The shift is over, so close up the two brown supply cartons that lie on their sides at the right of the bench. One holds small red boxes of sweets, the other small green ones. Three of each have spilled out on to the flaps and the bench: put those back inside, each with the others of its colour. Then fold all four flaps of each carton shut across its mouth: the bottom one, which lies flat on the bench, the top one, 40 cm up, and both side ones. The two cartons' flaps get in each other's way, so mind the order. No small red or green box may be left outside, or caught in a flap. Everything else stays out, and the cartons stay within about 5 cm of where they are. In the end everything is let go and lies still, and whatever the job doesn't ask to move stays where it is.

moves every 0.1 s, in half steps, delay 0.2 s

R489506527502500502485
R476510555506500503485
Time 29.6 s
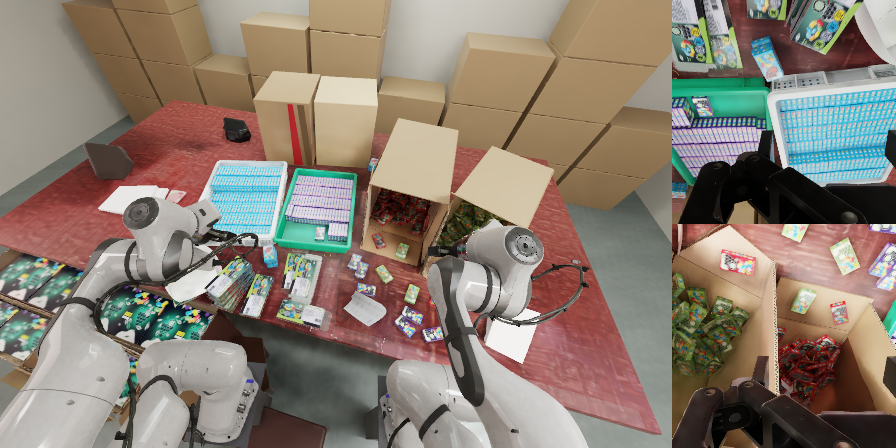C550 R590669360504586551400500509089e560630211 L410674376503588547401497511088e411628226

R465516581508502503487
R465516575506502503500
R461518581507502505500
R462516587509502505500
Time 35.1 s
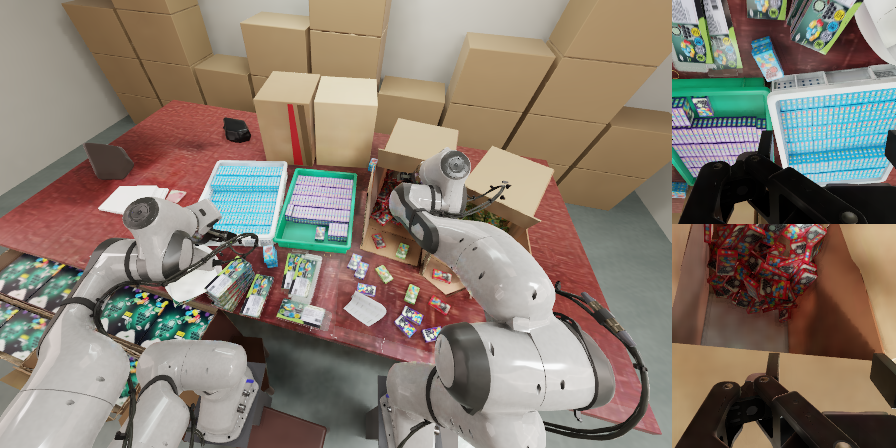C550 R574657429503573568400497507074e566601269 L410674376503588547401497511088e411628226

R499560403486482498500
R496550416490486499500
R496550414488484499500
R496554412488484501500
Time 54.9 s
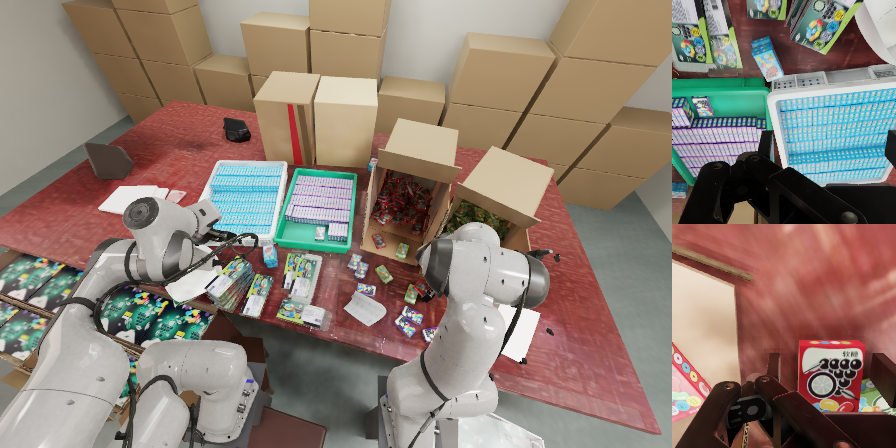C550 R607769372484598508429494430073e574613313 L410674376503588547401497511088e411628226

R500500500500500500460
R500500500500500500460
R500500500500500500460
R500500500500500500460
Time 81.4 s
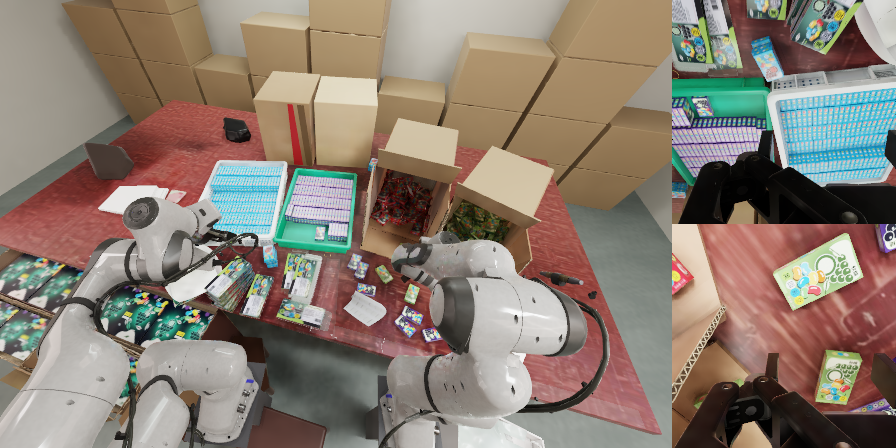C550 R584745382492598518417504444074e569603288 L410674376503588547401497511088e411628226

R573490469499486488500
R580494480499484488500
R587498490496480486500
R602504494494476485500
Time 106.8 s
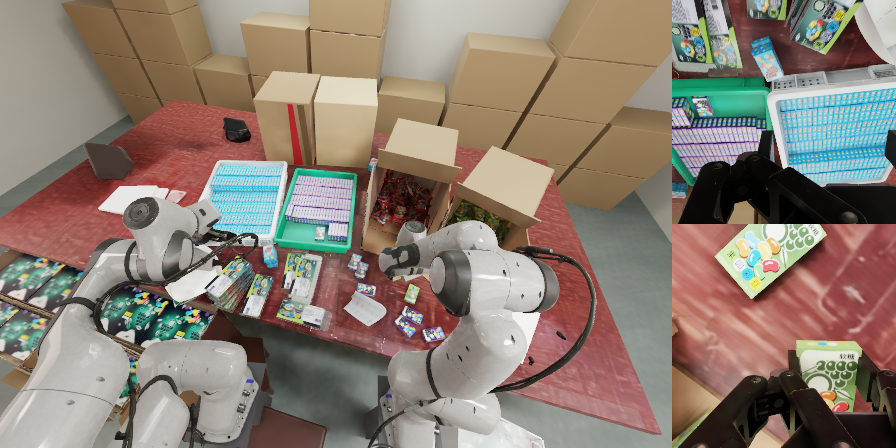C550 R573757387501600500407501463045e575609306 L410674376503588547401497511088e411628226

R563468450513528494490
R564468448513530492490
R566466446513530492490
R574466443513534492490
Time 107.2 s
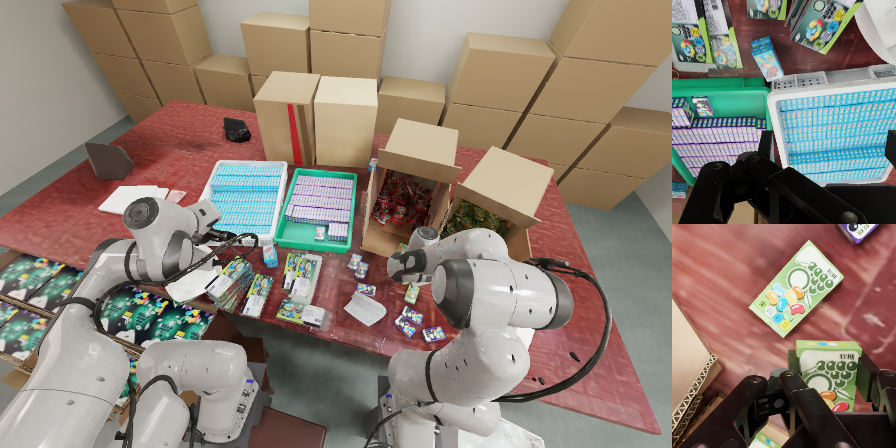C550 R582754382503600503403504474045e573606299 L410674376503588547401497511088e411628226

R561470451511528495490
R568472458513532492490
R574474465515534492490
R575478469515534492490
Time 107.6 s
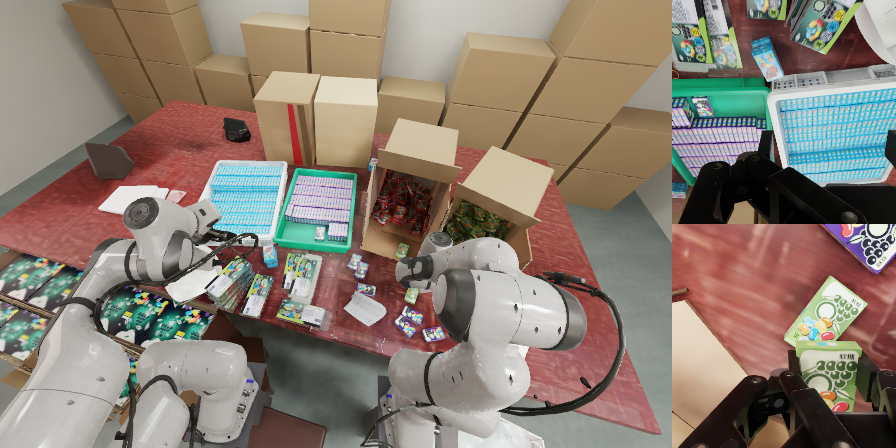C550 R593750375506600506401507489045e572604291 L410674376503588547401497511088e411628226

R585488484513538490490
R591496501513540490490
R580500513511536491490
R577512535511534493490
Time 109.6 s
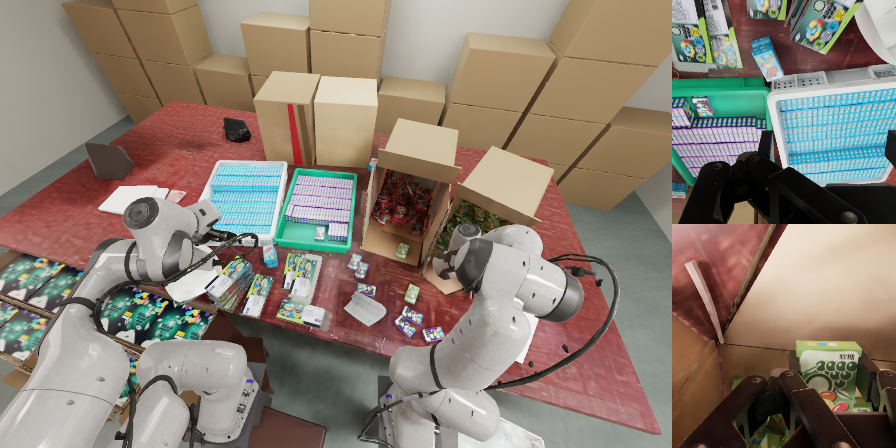C550 R640756399525596512423512562045e592616313 L410674376503588547401497511088e411628226

R520532554506514503490
R514528549507512505490
R509526543505510505490
R504524538505508505490
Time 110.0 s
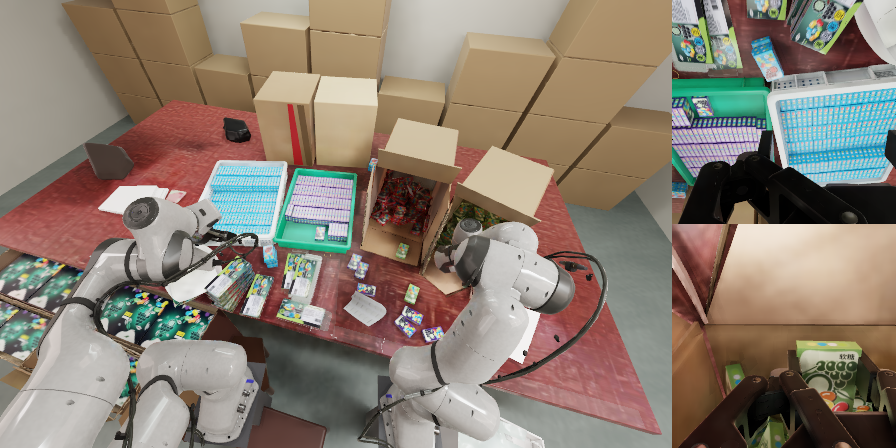C550 R645758406525596514428509568045e595621318 L410674376503588547401497511088e411628226

R502520532505506505490
R503522524
R506524517
R508528513
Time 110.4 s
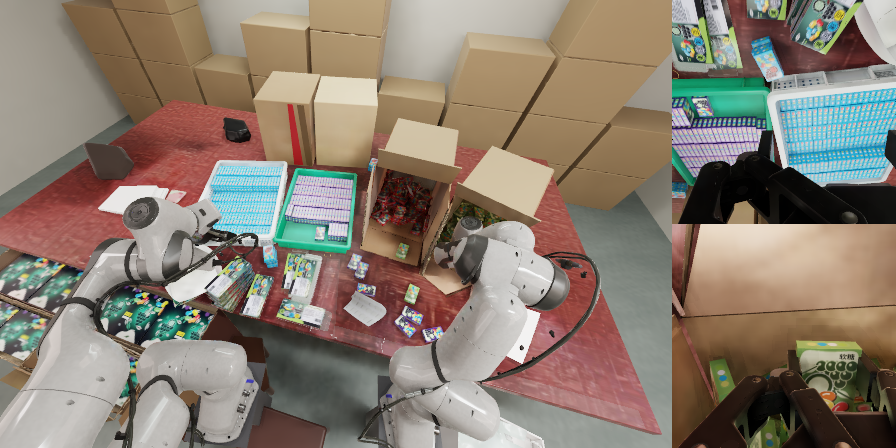C550 R646760411524596515430506572045e597624321 L410674376503588547401497511088e411628226

R508528513
R505524509
R503520508
R503516506500500500517
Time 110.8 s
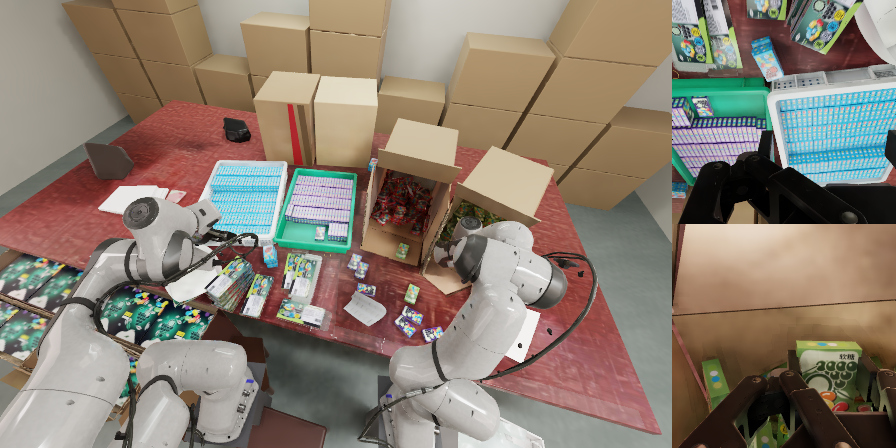C550 R647762413523596516431505572045e598626322 L410674376503588547401497511088e411628226

R502512504500500500517
R500512504500500500517
R500512502500500500511
R500510502
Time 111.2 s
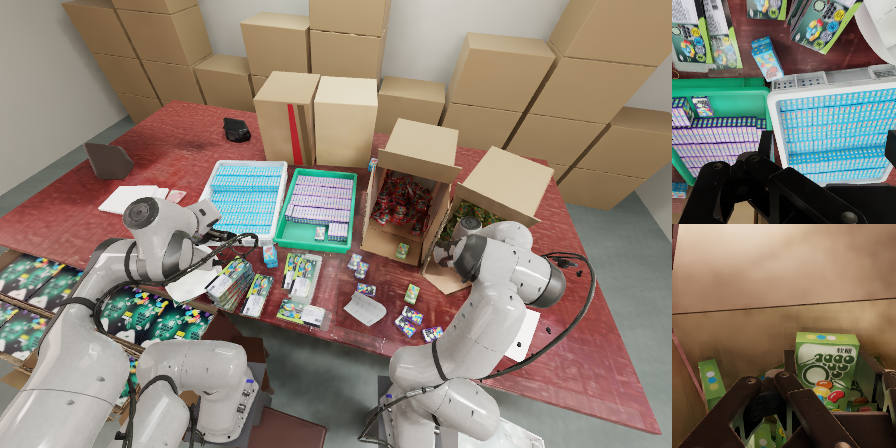C550 R647763414523596515431505572051e599627323 L410674376503588547401497511088e411628226

R500508502
R500504502
hold
hold
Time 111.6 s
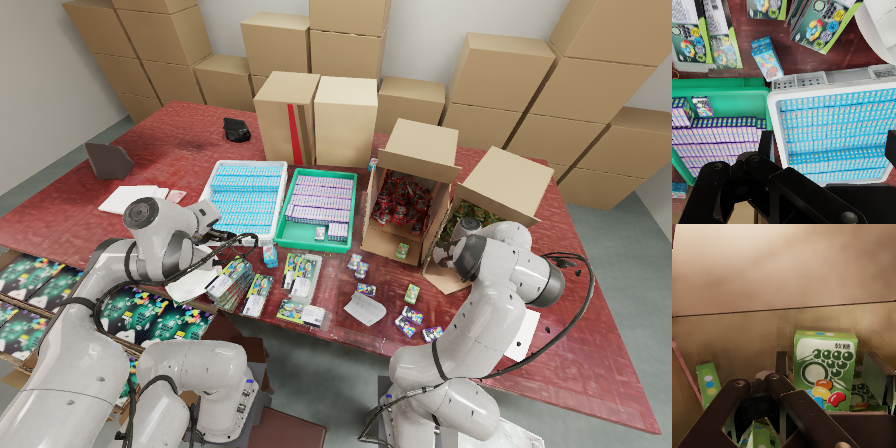C550 R647764414523596515431505572063e599628324 L410674376503588547401497511088e411628226

hold
hold
hold
hold
hold
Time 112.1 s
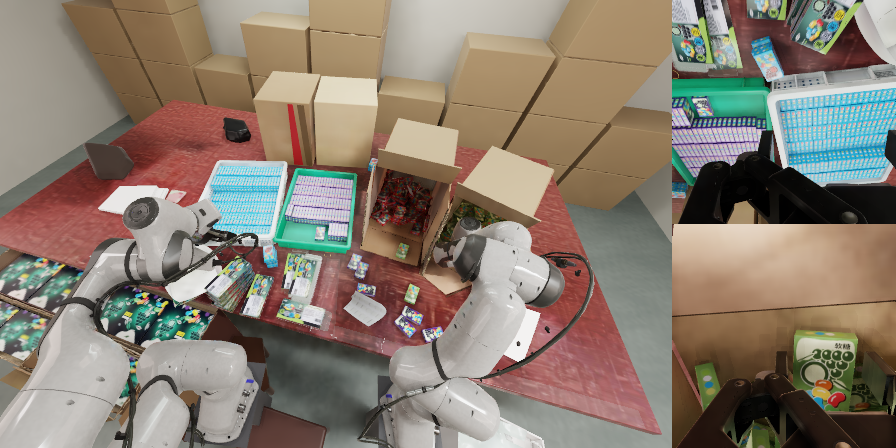C550 R648764414523596515431505572063e599628324 L410674376503588547401497511088e411628226

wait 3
R488480483
R476462469
R467450441498496504500
R458444416495490507500
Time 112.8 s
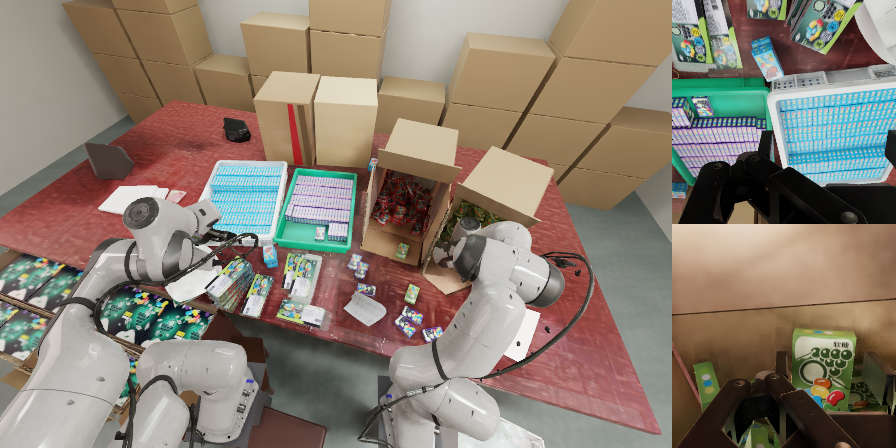C550 R648764415523596516431505572063e599628324 L410674376503588547401497511088e411628226

R456444404493486509500
R451452395491482511512
R445460392491480511512
R439466392489480511510
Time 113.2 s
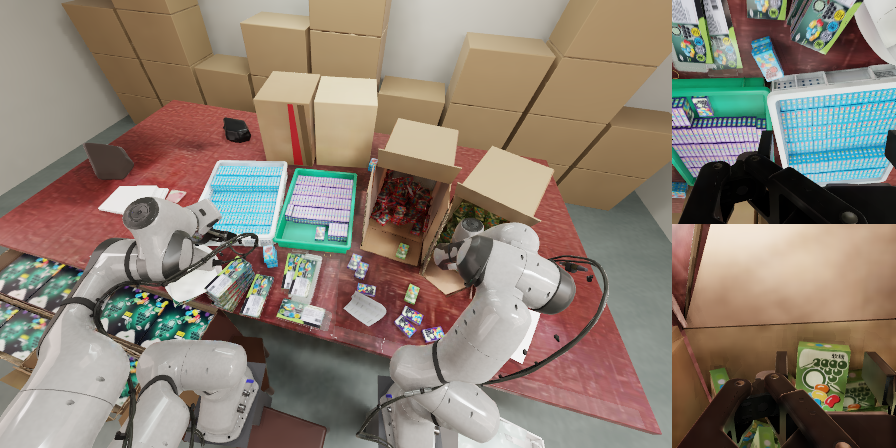C550 R644759409521596516429504570063e597623318 L410674376503588547401497511088e411628226

R429474396491480509500
R422480401491478507500
R420482405493478507500
R417486411495478507500
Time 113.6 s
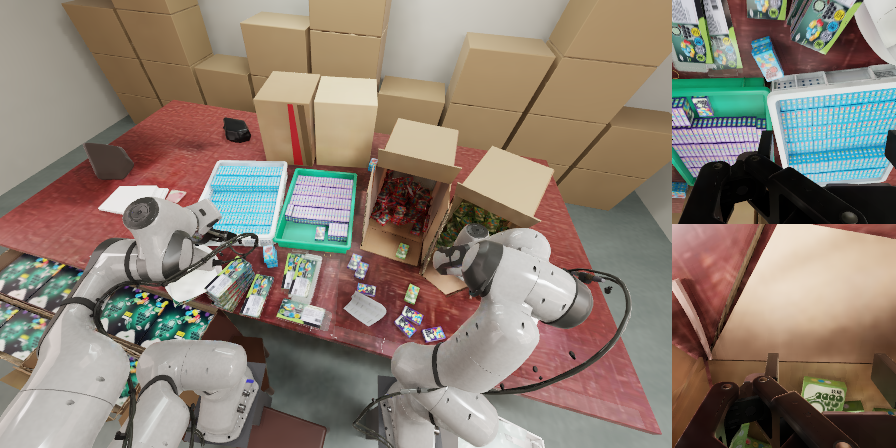C550 R635756395514598514422503563074e594615309 L410674376503588547401497511088e411628226

R417486415495478507500
R420488419496478504500
R419490425495484505500
R417494429493488505500
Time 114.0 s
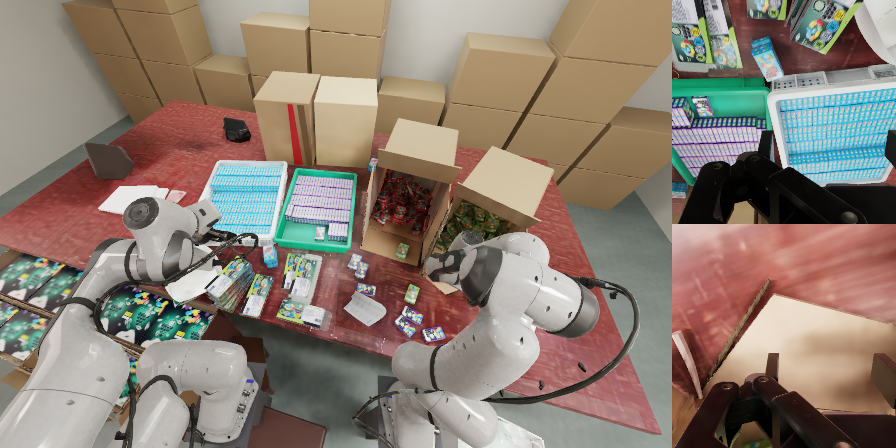C550 R623756385509599511416502554074e589610303 L410674376503588547401497511088e411628226

R416496435491490507500
R413498442487494508500
R411500448485496508500
R414500454485496506500
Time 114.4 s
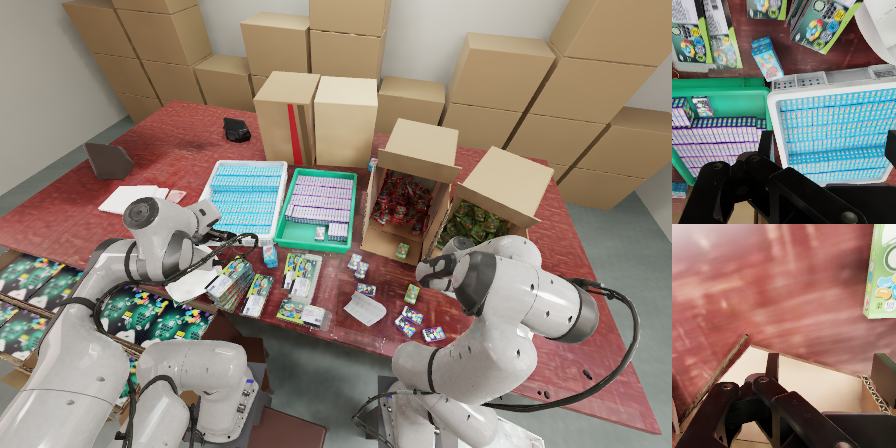C550 R611757377505600508413500550074e584608299 L410674376503588547401497511088e411628226

R433498464488498503500
R444496468488500503500
R452496471490502503500
R455496473490502503500
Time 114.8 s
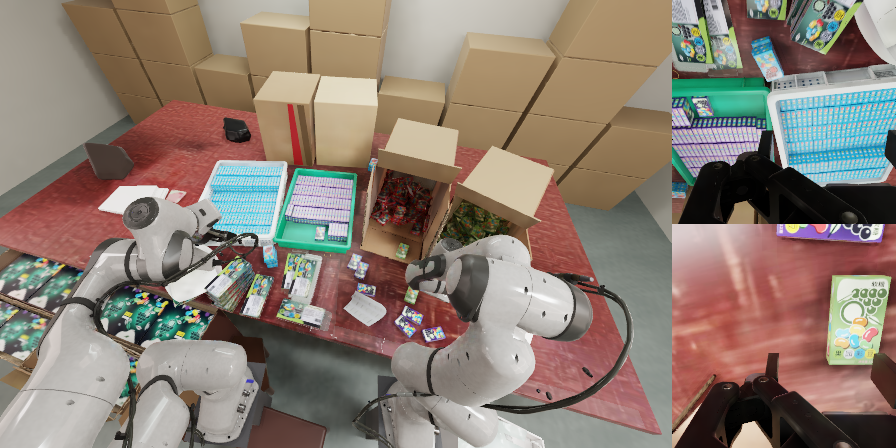C550 R599758373502600503412500547074e580607298 L410674376503588547401497511088e411628226

R459496475492502503500
R463494476492502503500
R469492479492502503500
R474492481492502501500
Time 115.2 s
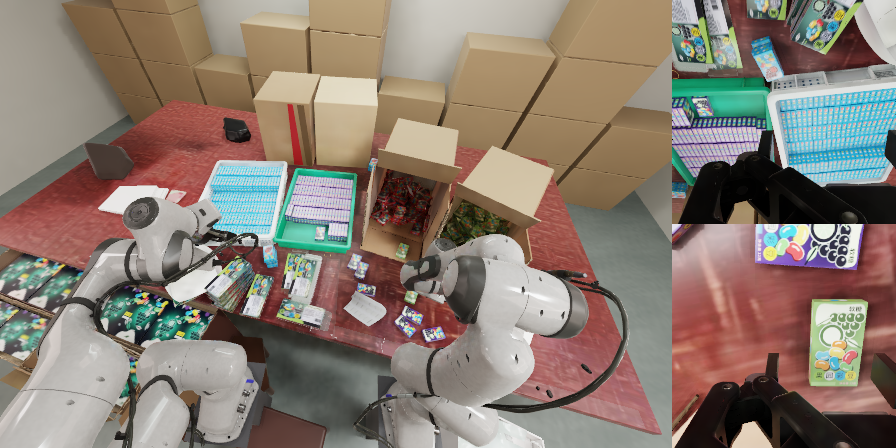C550 R594760370500600500412500547074e579606298 L410674376503588547401497511088e411628226

R474492481494502501500
R474492483494502501500
R476492483494502501500
R482490484494504501500
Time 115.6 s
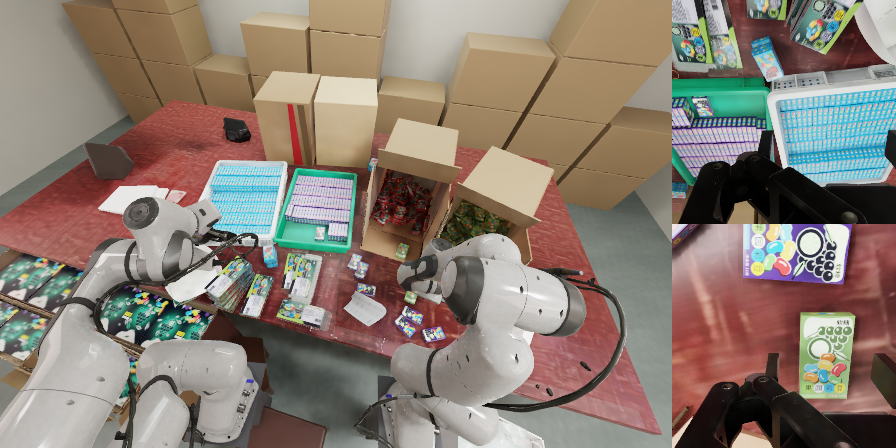C550 R590760369499600498412501547074e578606299 L410674376503588547401497511088e411628226

R486490486
R490488487
R492488487
R492488487
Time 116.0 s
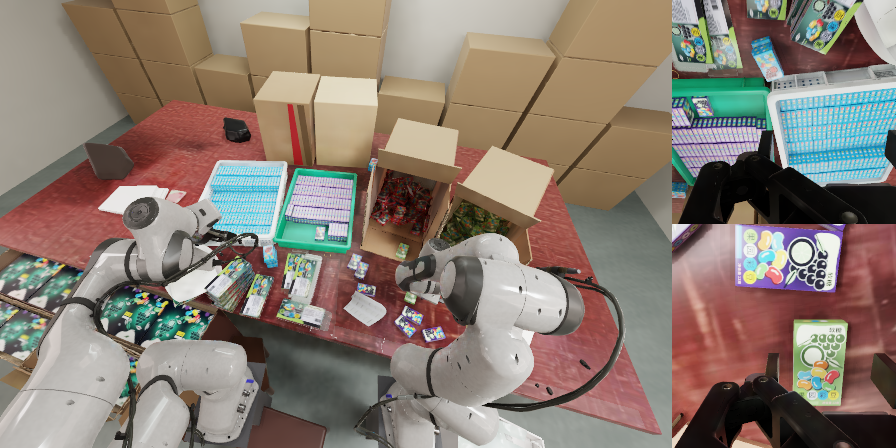C550 R589761369499600497412501547074e578606299 L410674376503588547401497511088e411628226

R493488489
R495488491
R497490492
R499494494
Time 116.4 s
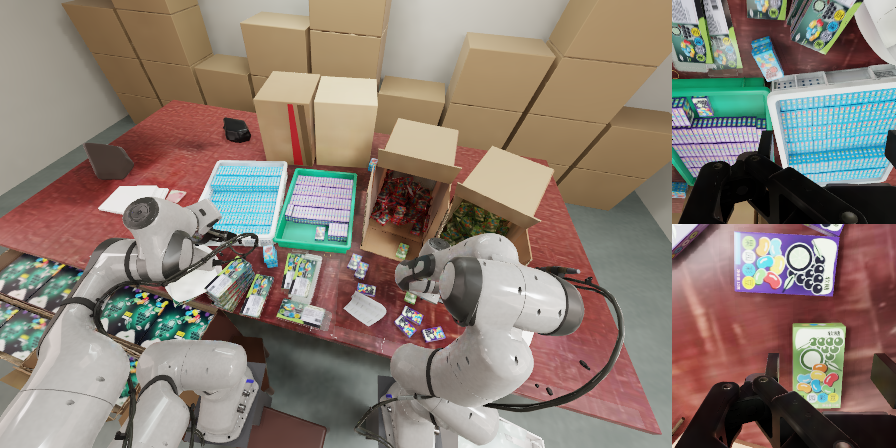C550 R588760368499600495412501548074e577606298 L410674376503588547401497511088e411628226

R502500496
hold
R500504500
R500504502
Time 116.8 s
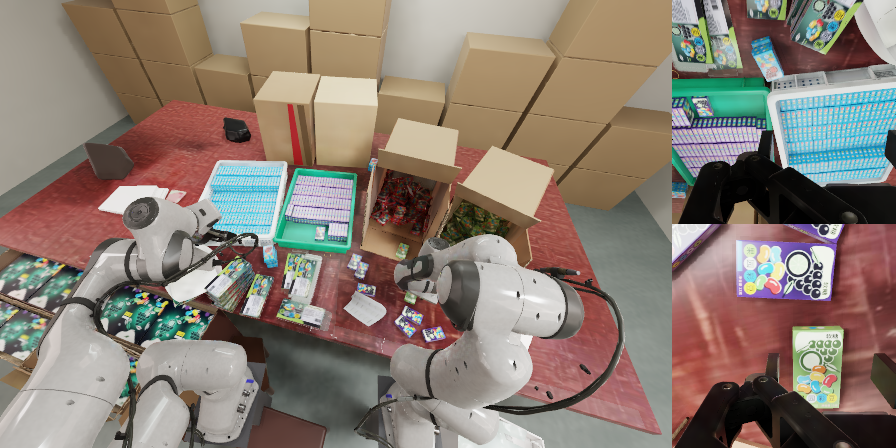C550 R588759367499600495413502549074e575605296 L410674376503588547401497511088e411628226

R500504504
R500504504
R500504504
R500504504
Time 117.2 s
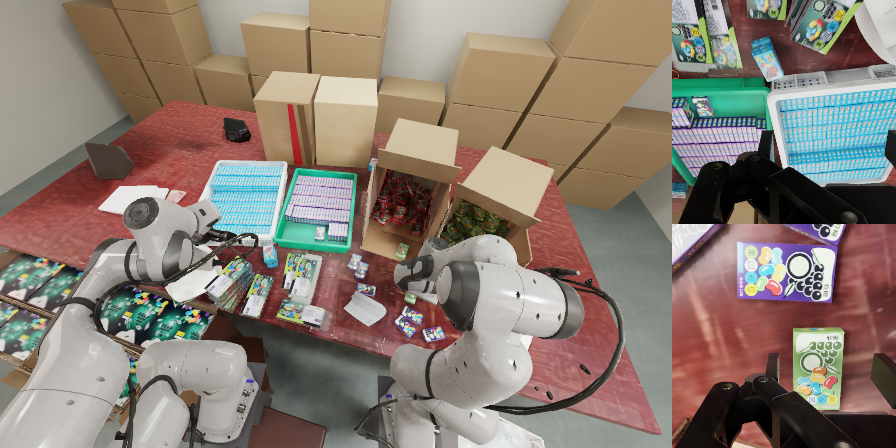C550 R588759367499600495412502548074e575605297 L410674376503588547401497511088e411628226

R500504504
R500504504
R500532504500498502500
R500560504
R501572506
R499574506
R495556511
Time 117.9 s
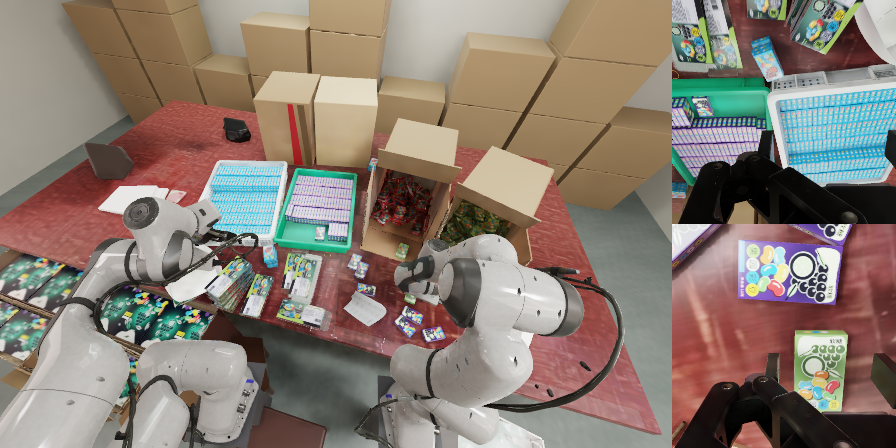C550 R588762366499600495412502547074e577606299 L410674376503588547401497511088e411628226

R496536515
R498518514
R500506514
R499500512504502498460
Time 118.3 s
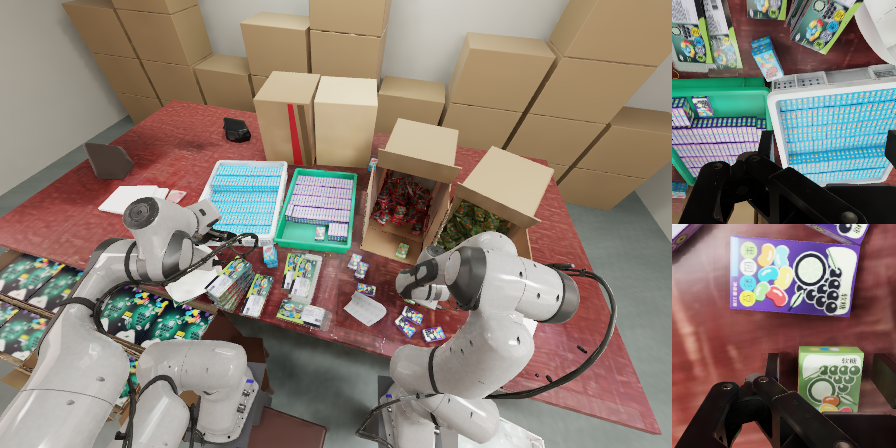C550 R588770366498600494411501546074e583610306 L410674376503588547401497511088e411628226

R499500510504502498460
R499500508504502498460
R499502506502502498460
R498502504502502498460
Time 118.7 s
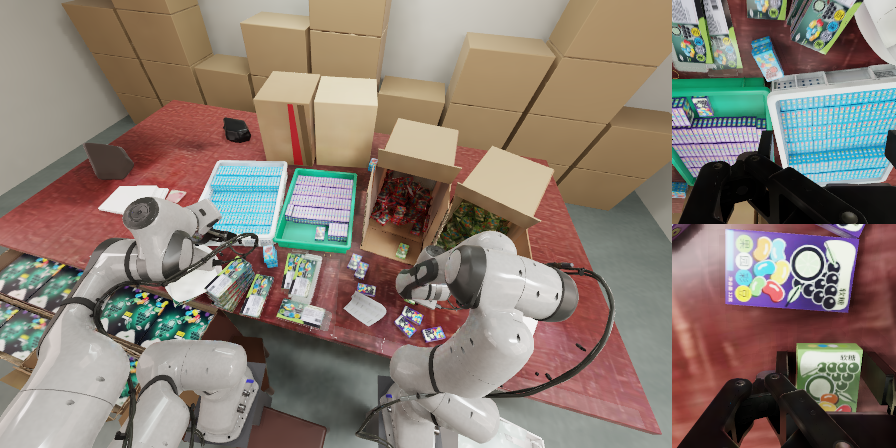C550 R588770367498600495411501546057e583611307 L410674376503588547401497511088e411628226

R500502500500502500460
R500456500500500500460
R502408500500500500460
R502408498
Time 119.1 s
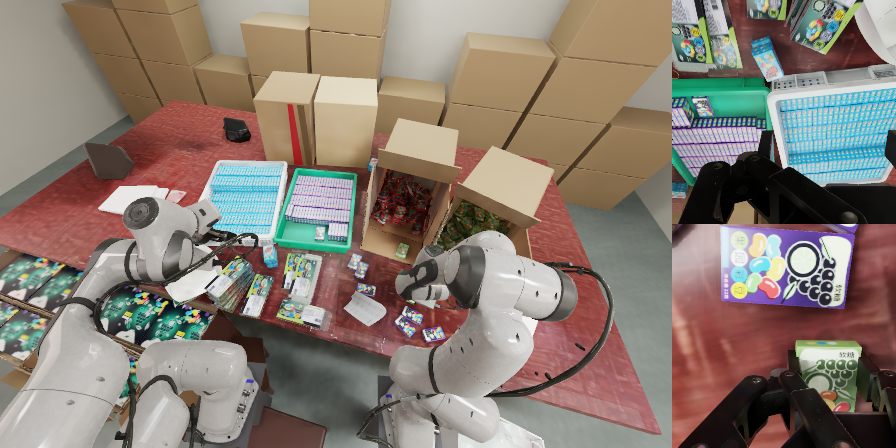C550 R587770367499600495412501547046e583611307 L410674376503588547401497511088e411628226

R507422491
R508448483
R505474475
R503488475
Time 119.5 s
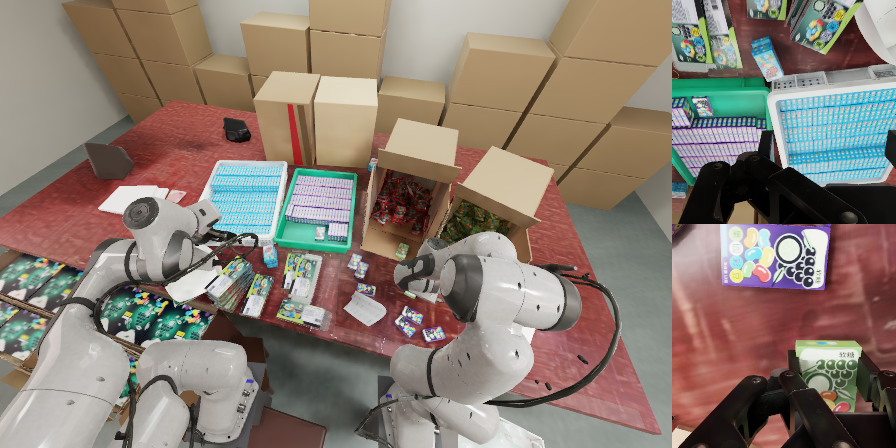C550 R587761370499600497412500548045e578607300 L410674376503588547401497511088e411628226

R501492478
R502492484
R503490490
R502492496
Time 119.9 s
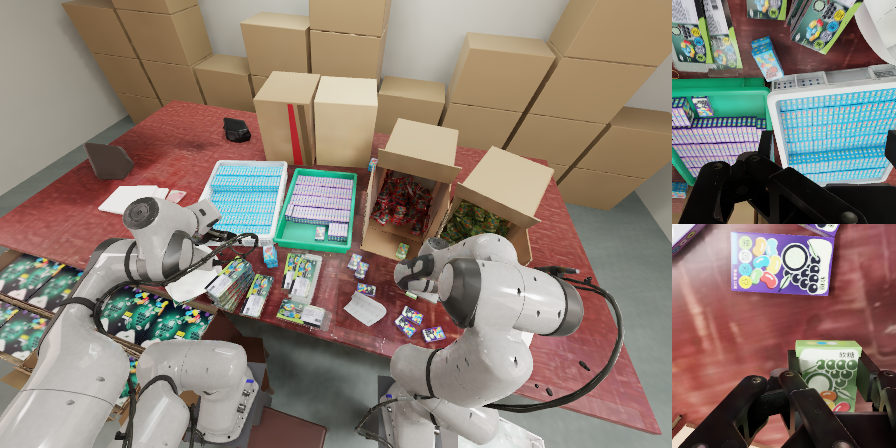C550 R587759368499600496412501548045e576606298 L410674376503588547401497511088e411628226

R500494498
hold
hold
hold
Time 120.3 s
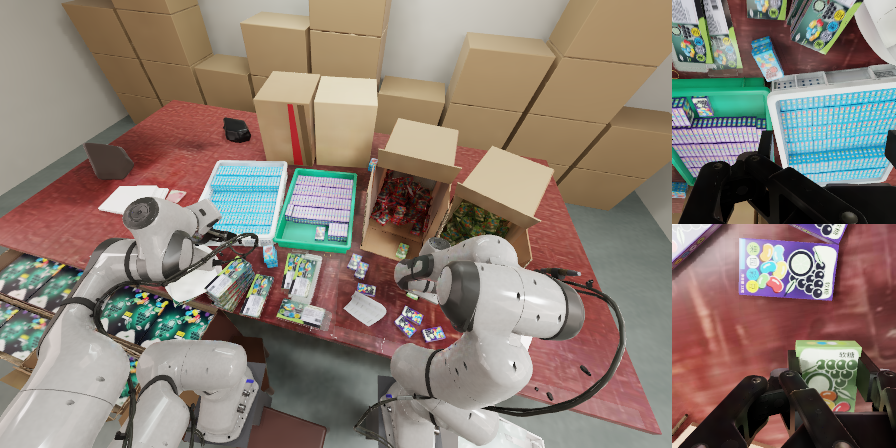C550 R588758367499600495412501547045e575605296 L410674376503588547401497511088e411628226

R498504502
R498502502
R498502502
R498502502
R498502502
R498502502
R527498511504504498490
R556492517507510495490
R586488526511514491490
R582488527511512491490
R586486528511512489490
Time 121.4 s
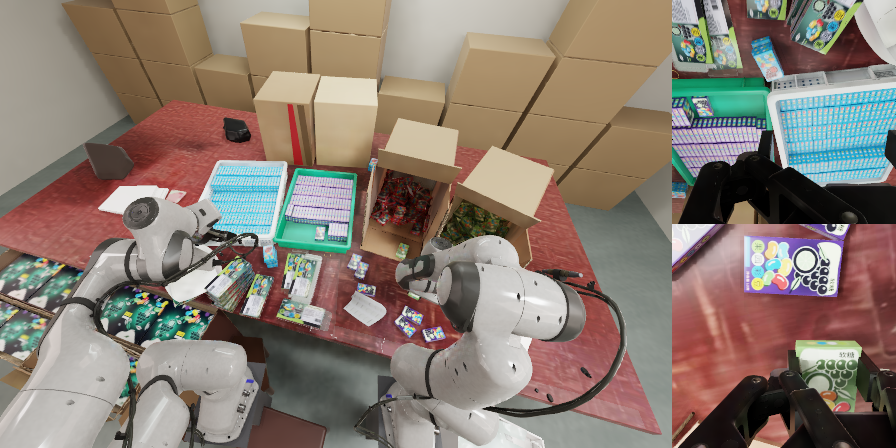C550 R589758367499600496412501548045e575605296 L410674376503588547401497511088e411628226

R586488532513514488490
R593486537512516486490
R576492533511514489490
R575496541511512491490
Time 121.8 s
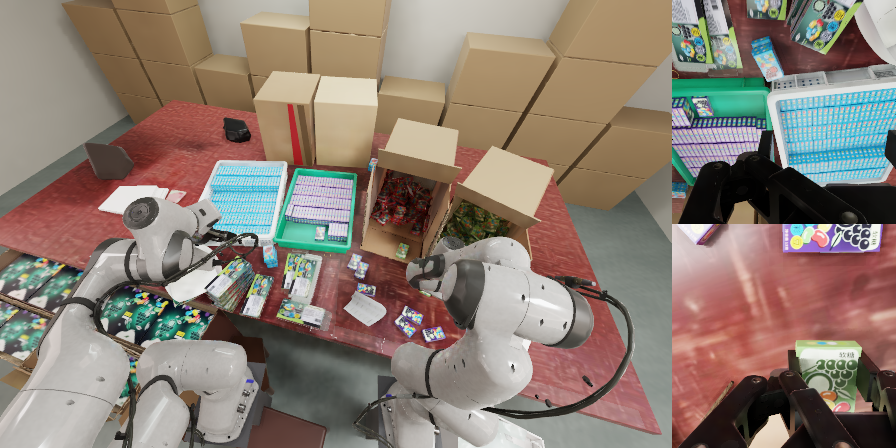C550 R601755370504600500415503553045e577605295 L410674376503588547401497511088e411628226

R577502551513512490490
R584504561513512490490
R571508552511510491490
R566514563509506493490
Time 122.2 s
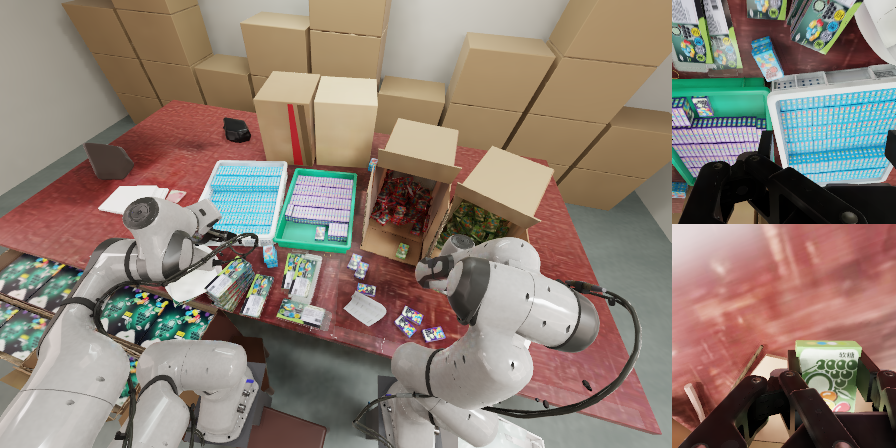C550 R614752374510599505419505559045e580606295 L410674376503588547401497511088e411628226

R563520573511504493490
R566520585511502493490
R555522574509502495490
R554526578509502495490
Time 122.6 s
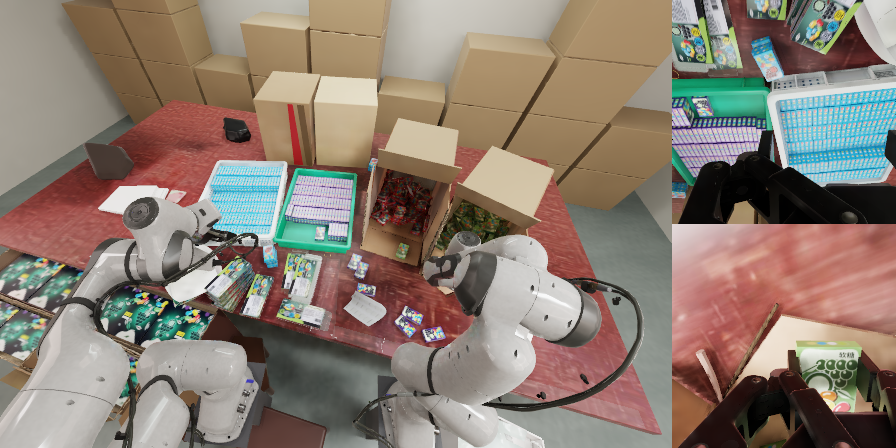C550 R624752381514599509421506561045e585608299 L410674376503588547401497511088e411628226

R552526584509502495490
R557526594509502493490
R548526581507502493490
R550526583507506493490
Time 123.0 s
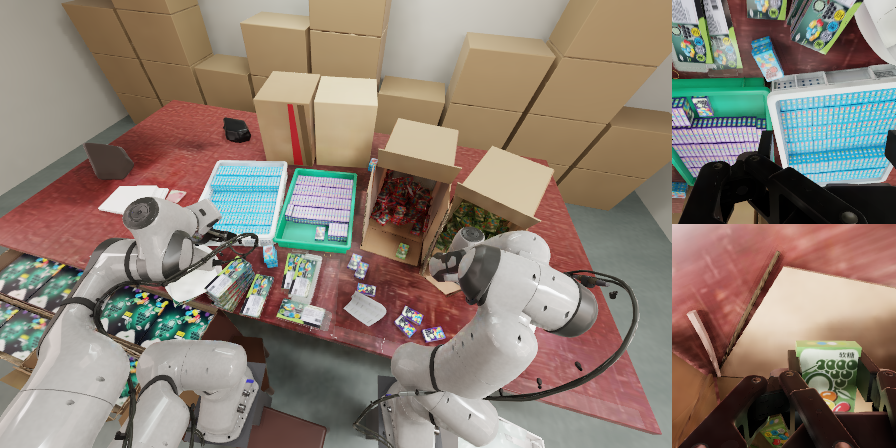C550 R631753391517598513422505562045e590612305 L410674376503588547401497511088e411628226

R552526584509510493490
R557522588509512493490
R552522578507510493490
R549524571505512495490
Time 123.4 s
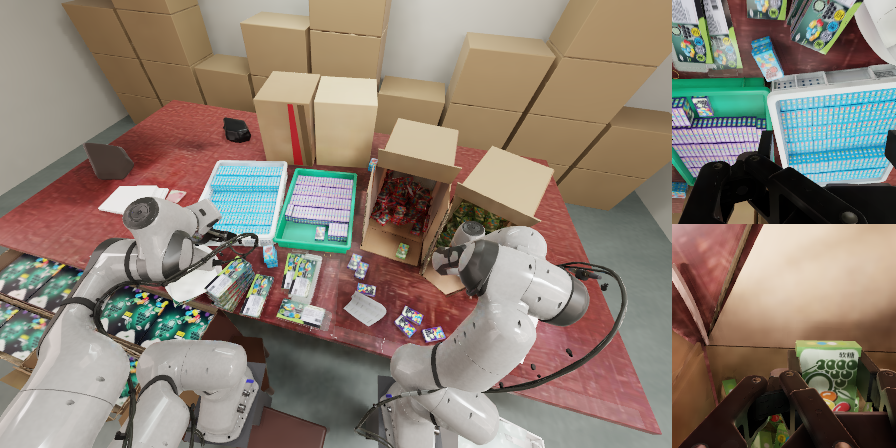C550 R638754401520597516424505564045e594616311 L410674376503588547401497511088e411628226

R543526559504512496490
R538524552504512496490
R533524542502512496490
R528522535500510496490
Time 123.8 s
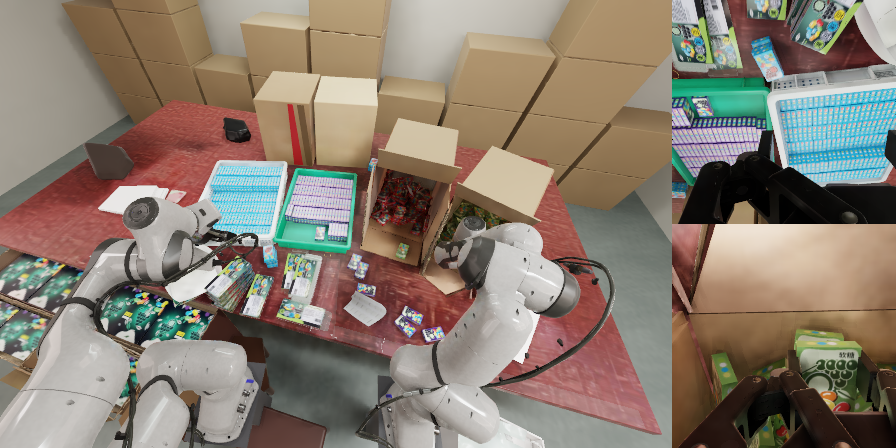C550 R644755410522596518427503568045e596620316 L410674376503588547401497511088e411628226

R524520529500508496490
R521522524500506496490
R518526520498504496490
R516530516
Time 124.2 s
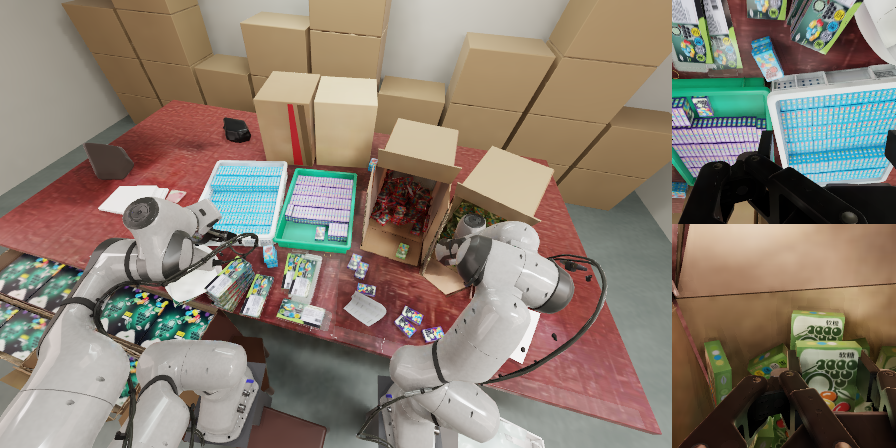C550 R647756415523595519430503571045e598623319 L410674376503588547401497511088e411628226

R516532514
R514528512
R511524509
R509518507498502496517
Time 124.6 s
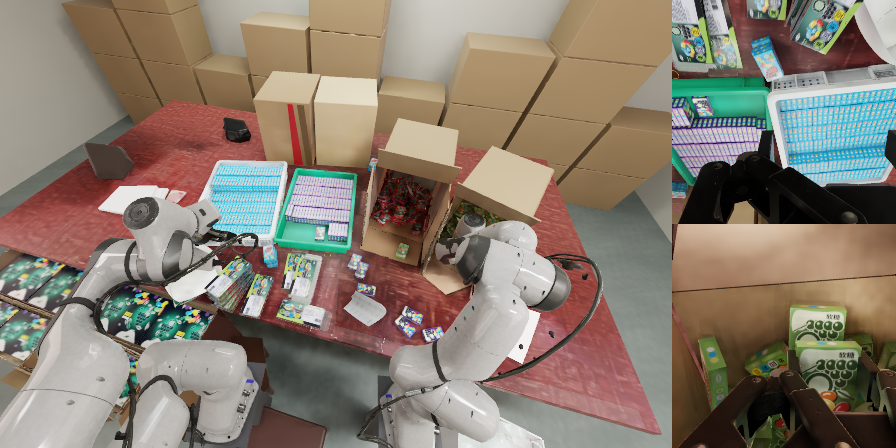C550 R648757416523595519430503572045e598625321 L410674376503588547401497511088e411628226

R507516505498502496517
R506514503498502496517
R506514503498502496511
R506514503
